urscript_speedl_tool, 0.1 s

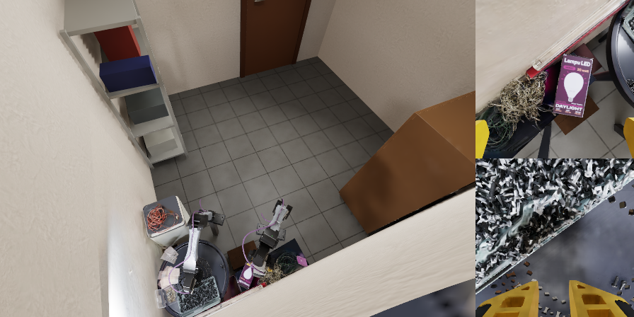R -260 1570 104, 0 99 -16, -96 4 27, 18. L 118 1337 144, -11 89 -45, -97 0 25, 93. Camera 1635, 0 85 53, 100 0 0

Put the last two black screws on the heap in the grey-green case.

speedl(in_tool([-0.027, 0.133, 0.021, -0.16, -0.36, 0.57]), a=5) # right
rq_move(204) # right
speedl(in_tool([0.000, 0.000, 0.000, 0.00, 0.00, 0.00]), a=5) # left
rq_move(0) # left
